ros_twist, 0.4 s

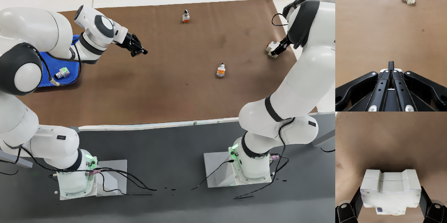R 502 -641 31, 25 24 -94, -71 70 -1, 79. L 467 52 121, 4 -64 -77, -100 -7 0, 0. Camera -272 -23 967, 43 -1 -90, -7 -100 -2

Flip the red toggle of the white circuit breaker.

right_twist: {linear: {x: 0.000, y: 0.001, z: 0.078}, angular: {x: 0.00, y: 0.00, z: 0.00}}
right_gripper: {position: 0.039}
left_twist: {linear: {x: 0.000, y: 0.000, z: 0.000}, angular: {x: 0.00, y: 0.00, z: 0.00}}
left_gripper: {position: 0.000}
